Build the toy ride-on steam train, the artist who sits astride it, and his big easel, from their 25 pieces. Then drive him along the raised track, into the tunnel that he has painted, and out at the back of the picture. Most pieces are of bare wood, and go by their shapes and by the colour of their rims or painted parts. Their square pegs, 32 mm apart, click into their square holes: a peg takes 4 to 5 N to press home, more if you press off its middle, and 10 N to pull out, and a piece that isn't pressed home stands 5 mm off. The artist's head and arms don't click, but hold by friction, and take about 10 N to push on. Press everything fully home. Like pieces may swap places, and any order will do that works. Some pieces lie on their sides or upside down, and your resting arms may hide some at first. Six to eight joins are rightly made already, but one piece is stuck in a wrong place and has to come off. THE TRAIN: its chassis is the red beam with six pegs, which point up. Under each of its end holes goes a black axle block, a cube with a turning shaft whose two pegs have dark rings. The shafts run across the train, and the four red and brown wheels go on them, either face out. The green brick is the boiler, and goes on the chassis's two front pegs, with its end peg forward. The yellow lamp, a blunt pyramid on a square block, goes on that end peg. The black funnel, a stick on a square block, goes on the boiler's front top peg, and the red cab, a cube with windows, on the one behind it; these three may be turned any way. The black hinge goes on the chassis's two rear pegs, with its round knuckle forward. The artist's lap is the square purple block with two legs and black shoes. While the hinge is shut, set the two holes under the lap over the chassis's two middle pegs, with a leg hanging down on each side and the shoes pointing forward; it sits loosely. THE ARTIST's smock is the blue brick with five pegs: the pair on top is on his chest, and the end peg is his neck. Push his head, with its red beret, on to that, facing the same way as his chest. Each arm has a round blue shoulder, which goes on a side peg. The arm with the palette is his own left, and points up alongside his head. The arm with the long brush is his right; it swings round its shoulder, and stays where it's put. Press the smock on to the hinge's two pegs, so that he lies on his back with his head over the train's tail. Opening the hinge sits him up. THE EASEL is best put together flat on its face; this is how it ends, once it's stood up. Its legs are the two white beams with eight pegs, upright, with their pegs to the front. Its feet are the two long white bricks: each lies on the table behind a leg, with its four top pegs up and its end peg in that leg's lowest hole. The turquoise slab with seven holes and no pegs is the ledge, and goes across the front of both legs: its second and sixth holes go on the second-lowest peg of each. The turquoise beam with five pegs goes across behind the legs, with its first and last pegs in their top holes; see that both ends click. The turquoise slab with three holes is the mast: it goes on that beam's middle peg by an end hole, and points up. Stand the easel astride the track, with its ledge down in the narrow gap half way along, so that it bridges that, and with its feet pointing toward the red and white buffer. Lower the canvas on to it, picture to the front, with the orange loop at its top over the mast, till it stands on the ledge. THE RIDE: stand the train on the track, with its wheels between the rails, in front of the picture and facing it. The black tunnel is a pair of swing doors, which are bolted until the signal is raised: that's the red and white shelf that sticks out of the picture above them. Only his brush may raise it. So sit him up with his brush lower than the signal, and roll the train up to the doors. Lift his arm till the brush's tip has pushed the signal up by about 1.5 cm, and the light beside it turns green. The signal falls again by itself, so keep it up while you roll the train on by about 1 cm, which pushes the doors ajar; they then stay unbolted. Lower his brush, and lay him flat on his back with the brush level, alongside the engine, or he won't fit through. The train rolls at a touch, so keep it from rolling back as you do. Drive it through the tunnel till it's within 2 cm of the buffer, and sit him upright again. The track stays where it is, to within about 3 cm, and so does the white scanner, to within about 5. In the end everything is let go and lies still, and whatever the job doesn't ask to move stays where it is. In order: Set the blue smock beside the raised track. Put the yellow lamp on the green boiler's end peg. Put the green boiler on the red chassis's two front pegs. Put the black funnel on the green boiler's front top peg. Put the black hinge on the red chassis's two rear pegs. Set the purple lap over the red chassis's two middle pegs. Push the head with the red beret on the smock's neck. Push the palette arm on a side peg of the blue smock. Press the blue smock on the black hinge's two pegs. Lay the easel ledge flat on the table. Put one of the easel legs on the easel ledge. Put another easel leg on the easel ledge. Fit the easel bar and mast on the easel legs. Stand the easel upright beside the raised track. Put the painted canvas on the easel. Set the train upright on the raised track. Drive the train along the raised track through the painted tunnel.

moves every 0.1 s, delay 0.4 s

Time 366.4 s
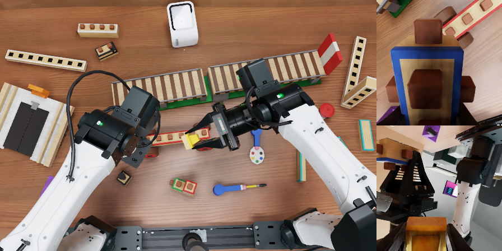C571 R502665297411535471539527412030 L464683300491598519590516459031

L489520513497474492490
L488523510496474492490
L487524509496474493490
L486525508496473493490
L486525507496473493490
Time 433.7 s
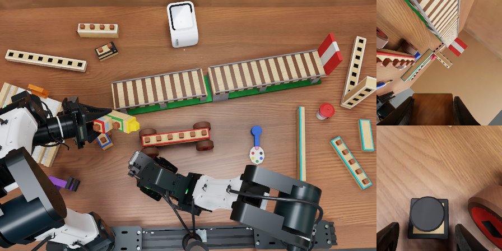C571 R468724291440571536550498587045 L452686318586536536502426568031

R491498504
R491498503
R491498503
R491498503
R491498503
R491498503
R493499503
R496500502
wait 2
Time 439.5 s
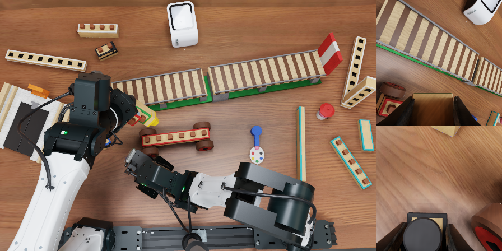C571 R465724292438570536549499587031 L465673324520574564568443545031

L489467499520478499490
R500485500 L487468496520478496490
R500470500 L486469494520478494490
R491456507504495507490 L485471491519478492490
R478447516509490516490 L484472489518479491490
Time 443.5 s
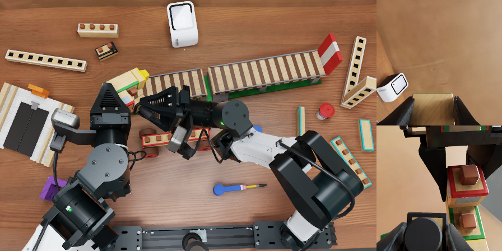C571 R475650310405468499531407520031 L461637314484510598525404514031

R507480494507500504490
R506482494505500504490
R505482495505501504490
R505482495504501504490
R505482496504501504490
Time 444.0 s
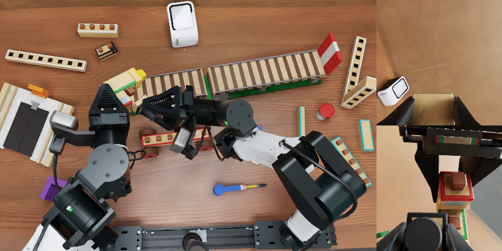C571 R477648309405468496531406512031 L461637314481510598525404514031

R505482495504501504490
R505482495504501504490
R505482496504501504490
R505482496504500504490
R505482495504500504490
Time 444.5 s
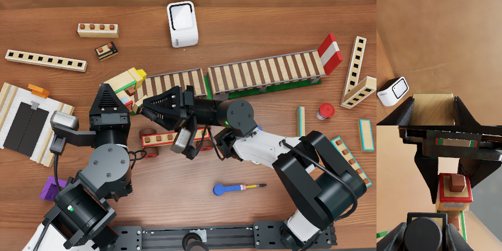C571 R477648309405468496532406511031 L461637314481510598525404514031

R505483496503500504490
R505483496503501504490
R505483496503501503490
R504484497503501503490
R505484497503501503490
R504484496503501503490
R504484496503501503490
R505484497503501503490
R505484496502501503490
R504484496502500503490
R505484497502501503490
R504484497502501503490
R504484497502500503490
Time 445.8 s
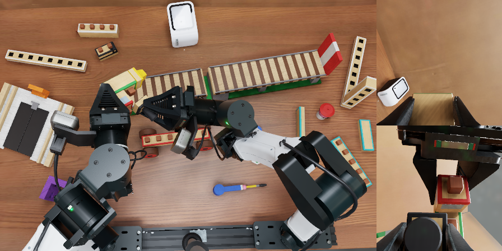C571 R477648309406467496532406510031 L461637314481510598525404514031

R505484497502501503490
R505481496503501504490
R506479495503501505490
R507477495503501505490
R507475494504501505490
R506479495503501504490
R504485497502501503490
R503490499
R503491499
R503491499
R503491499
R503491499
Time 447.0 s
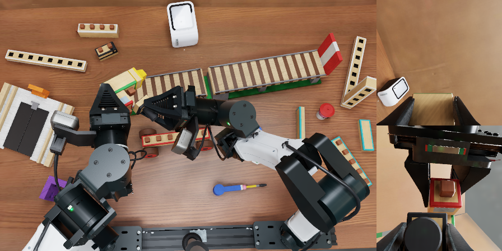C571 R478646308406466495533406509031 L461637314481510598525404514031

R503491499
R502492500
R502493500
R502493500
R502493500
R502493500
R502493500
R502493500
R502494500
R501494500
R501496500
R501497500
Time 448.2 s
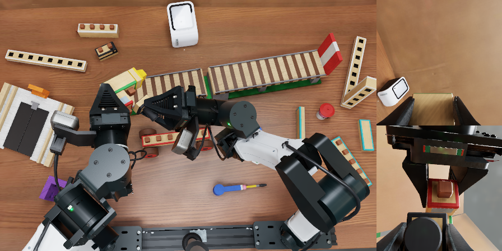C571 R478645308406466495534406508031 L461637314481510598525404514031

R501497500
R501497499
R501497499
R500497499
R500498500
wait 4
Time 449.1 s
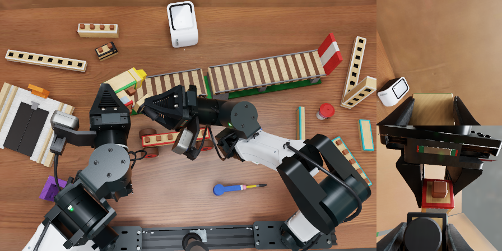C571 R478644308407465496535407508031 L461637314481510598525404514031

hold
R497497504500502499490
R494495507500503499490
R494493508502504500490 L499500500
R494491507503503501490
R494493506503502501490
R495495505503502501490 L501500500
R495497506 L502500500499501500490
R494498505 L503501500
R494497505501501500490 L504501500499503500490
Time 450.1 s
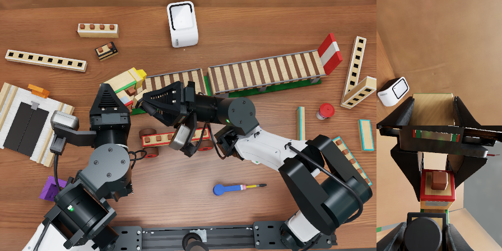C571 R477643311406466500534406508031 L461637314481510598525404514031

R493498504 L504501500
R493496503 L504502500
R494496503 L504502500
R495496503 L505502500499503500490
R495497503 L506502500499504500490
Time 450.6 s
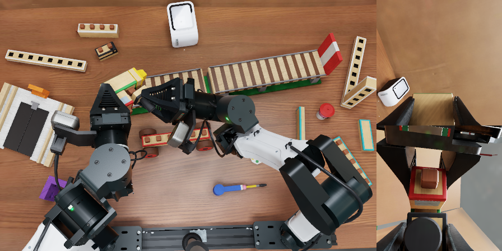C571 R477642312406465500535407507031 L461638314481510598525404515031

R495497503 L506502500499504500490
R495497503 L506502500499504500490
R495496503 L506502500499504500490
R495497503 L506502500499504500490
R496497502 L506502501499504500490
R497497502 L507502501499504500490
R497497503 L507502501499504500490
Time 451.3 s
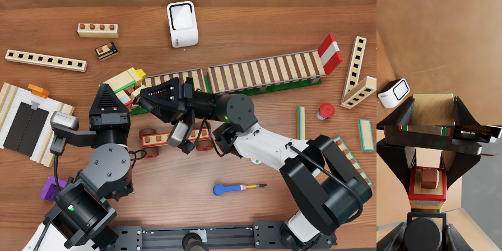C571 R476642312406465500534406507031 L460637314479510597525404515031

R495498499501500500490 L508502501499505499490
R493500496501499499490 L509501501499505499490
R493500495 L509501501499505499490
R494500494501498500490 L510500501499505499490
R493501493501497499490 L511499501500506498490
R494501495501497499490 L510499501500506498490
R493503491501495498490 L509497502500505497490
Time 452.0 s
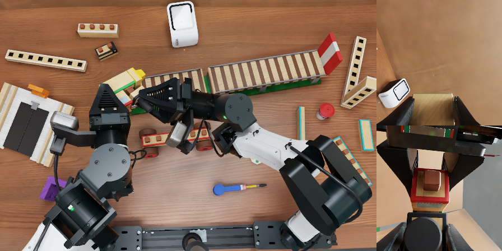C571 R475642311406466499533406508031 L460638314480510597526405515031

R492505489501494498490 L511497502501506497490
R492505489501494498490 L511496502501506497490
R492505489501494498490 L510497502501506497490
R493505489501494498490 L510497502501506497490
R493505489501494498490 L510497502501506497490
R492505489501494498490 L511497502501506497490
R492505489501494498490 L511497502501506497490
R493505489501494498490 L510497502500506497490
R493505489501494498490 L510497502500506497490
R492505489501494498490 L510497502501506497490
R494503499499500498490 L513498501500507498490
R496501508496505498490 L515499501500509498490
R498499516494510498490 L518500500499510498490
R500497526493515500490 L520501500499512498490
R502498535491522498490 L530502499498517498490
R503500545490528496490 L539503498498523498490
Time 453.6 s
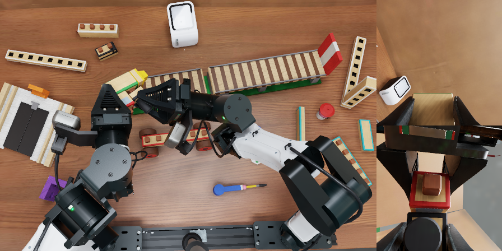C571 R475642311405467500532406508031 L461638314482511598526405515031

R504500544489527499490 L542503498498524497490
R505500543490524504490 L542504497498524498490
R505502542492521504490 L541505497497523499490
R505504543494520503490 L541505497497523499490
R505504543494520503490 L541505497497524499490
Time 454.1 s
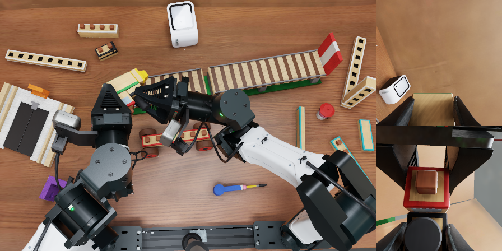C571 R474641312404475510526404514031 L462638314483510598525404514031

R505504543494520503490 L541505497497524499490
R502502528496513503490 L534504498498519499490
R498501512498506502490 L526503499498515500490
R498501511498505502490 L525503499498514500490
R497500500500500501490 L517502500498509500490
R497500490501496500490 L510502501499505500490
R497500489502495500490 L509501501499505500490
R497500490502495500490 L502501501499500500490
R497500490501495500490 L495500500500497501490
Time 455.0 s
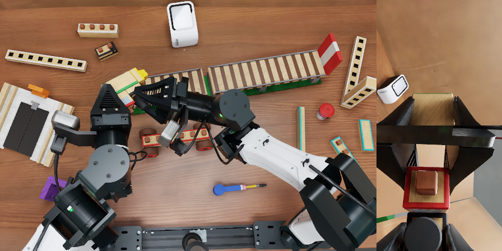C571 R474641312404475510527405514031 L461637314483510598525404514031

R497500490501495500490 L491499500500494501490
R497500490501495500490 L487499500500492501490
R497500490501495500490 L486498500500491501490
R497500493501497500490 L487498500500491501490
R497500497500499500490 L487498500500492501490
R498500499 L488498500500492501490
R498500498 L491499500500494501490
R498500498 L495499500500496501490
R498500498 L496500501500497501490
R498500498 L494500501500496501490
R498500498 L494500500500496501490
R498500497 L494500501500496501490
R498500498 L494500501500496501490
R498500498 L494500501500496501490
R498500498 L494500501500496501490
R498500498 L494500500500496501490
R498500498 L494500500500496501490
R498500499 L495500500500496501490
R498500499 L495500500500496501490
R498500499 L494500501500496501490
R498500499 L494500501500496501490
R498500499 L494500500500496501490
R498500499 L495500500500496501490
R498500499 L495500500500496501490
R498500499 L494500500500496501490
R498500499 L494500501500496501490
L495500501500496501490
L496500500499497500490
L496501500
L496500501
L496500501
L497500501
L497500500
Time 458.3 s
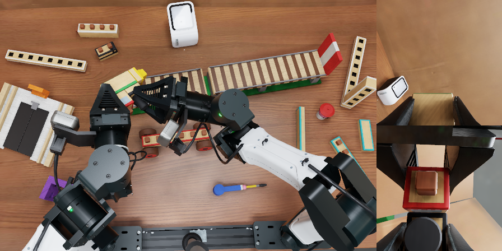C571 R473641312404474509527405514031 L461637313482510598525404514031

L497500500500498500527
L497500500500498500527
L497500501500497500522
R505502508499504500490 L496500500500497500500
R506502510499505501490 L495499500500497500500
R505502509499504501490 L494498499500496500500
R505503510499505500490 L494498499500496500500
R505506511498505499490 L493497499501496500500
R505506511498505499490 L493497499501496500500
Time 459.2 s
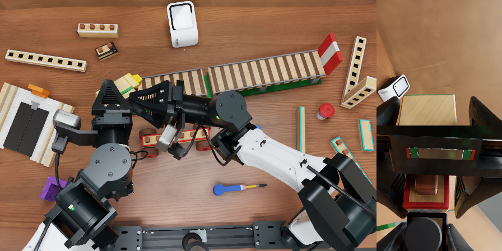C571 R472640309404474504526405514031 L462638314483510598526405515057

R504505510498505499490 L493497498501496500500
R504505510498504499490 L493497498501496500500
R505505511498505499490 L492497499501496500500
R505505511498505499490 L492497498501496500500
R504506510498504499490 L493497498501496500500
R504505510498504499490 L494497498501496500500
R504505510498504499490 L493497498501496500500
R504505510498504499490 L492497498501496500500
R504505510498504499490 L493497499501496500500
R504505510498504499490 L493497499501496500500
R504505509498504499490 L493497498501496500500
R503504508499504499490 L493497498500496500500
R502504505 L492497498500496500500
R502503503 L492497498501496500500
R502503502 L493497499501496500500
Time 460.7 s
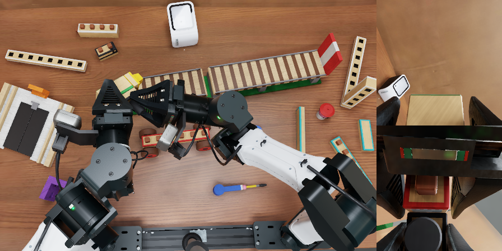C571 R472640310404474506527405514031 L462638314483511598526405515057

R502503502 L493497498501496500500
R502503502 L493497498501496500500
R502503502 L493497498501496500500
R502503502 L492497498501496500500
R502503502 L492497499501496500500
R501503501 L493497498501496500500
R501503500 L493497498501496500500
R501503499 L493497498501496500500
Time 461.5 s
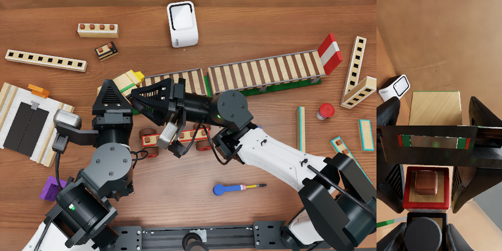C571 R473640311404474507527405514031 L462638314483511598526405515057

R501503499 L493497499501496500500
R502513508494501495490 L496495484501497500500
R504523516490503491490 L499493469501497500500
R505519515491503492490 L497492469501496499500
R506516513491502492490 L489484466504491496500
R507518514490502490490 L487480462505490496500
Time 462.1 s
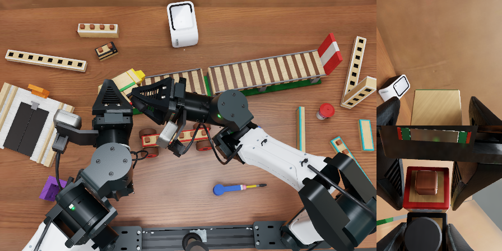C571 R473641312403476509525404516031 L463639314484511598527405515057

R507510511493502493490 L486478467506489494500
R509505510494502494490 L484479485506489497500
R510507511492501492490 L487485501503490502500
R515510512489502491490 L492495506498495512500
R516505511490502492490 L496500508495498518500
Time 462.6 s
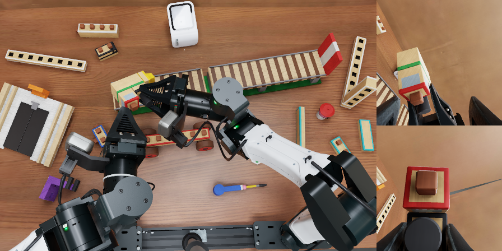C571 R476656320402498519509407535031 L469641299493517598537409518057

R517503506490501492490 L498503509493501522500
R517501503490501493490 L500505509492503523500
R519499500490500494490 L500506509491505524500
R519499498489500495490 L501507509490506524500
R520498496488500495490 L501509509489506524500
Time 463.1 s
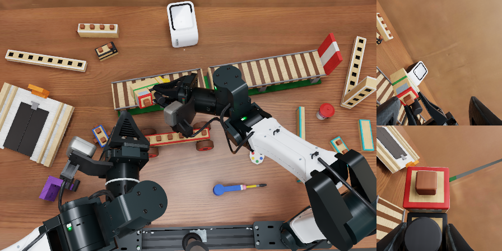C571 R483672326406524524494419558031 L469643300488520597547415523057

R519497494488500496490 L501509509489507524500
R519494491488499497490 L500508509490508523500
R519493489487499497490 L499507509490508522500
R519491486487499498490 L499508508490509522500
R519490485487500499490 L499509508489510522500
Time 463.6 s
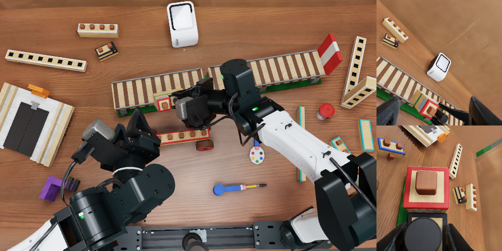C571 R494683326414547521486440579031 L472651304490532594572438530057

R518488483486500500490 L498509508489511521500
R517486482486500500490 L498509508489511521500
R516484481486500501490 L498508507490512520500
R516482480486501502490 L498509507489513520500
R507495488491500504490 L497510507489513519500
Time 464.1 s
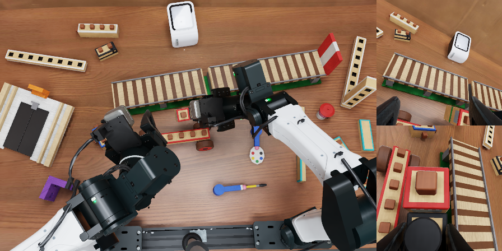C571 R507691320424564509485469594031 L474660307491547588590466527057

R497508496497499506490 L497510507489514519500
R493508497499498506490 L497502505493510513500
R494508492496498505490 L497502505493511513500
R494503492496498505490 L497504505492512513500
R494500493497498505490 L496508506490514514500
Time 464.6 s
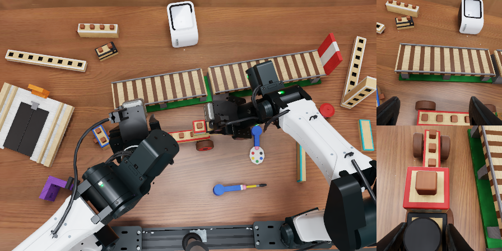C571 R515692315428570501488486598031 L474669310493561579599492514057

R494500493496498505490 L496510505489516514500
R494500493496498505490 L496509505489518513500
R494500493497498505490 L497509505489519513500
R494500493497498505490 L498509504489521511500
R494500493497498505490 L498509504489521510500
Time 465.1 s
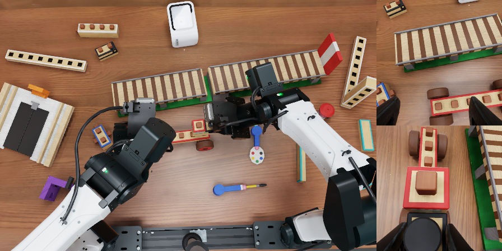C571 R515694315428570500488487598031 L473677310496573568600509497057

R494500493497498505490 L498509503489522508500
R494500493497498505490 L498509503490523507500
R495499494497498504490 L499508502490525505500
R496499496498499503490 L499508501491525504500
R497499498 L500508501491526502500
